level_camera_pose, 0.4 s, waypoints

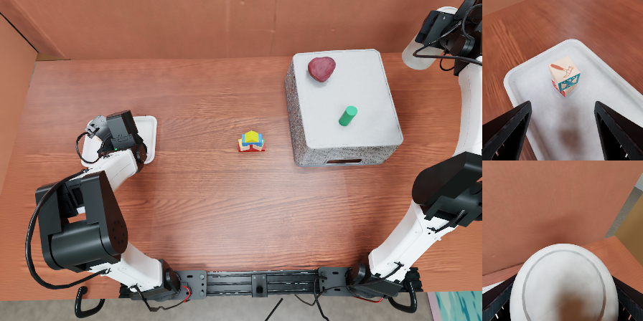R 478 491 523, 27 53 81, 95 0 -31, 76. L -408 718 327, -66 62 41, 55 4 83, 65. Camera 784, -2 94 35, 100 3 0
R620623381527553581595500469076 L398679332434562541555504583065

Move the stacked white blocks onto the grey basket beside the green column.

R620623381526553581595500469072 L389688339434562541555504583066
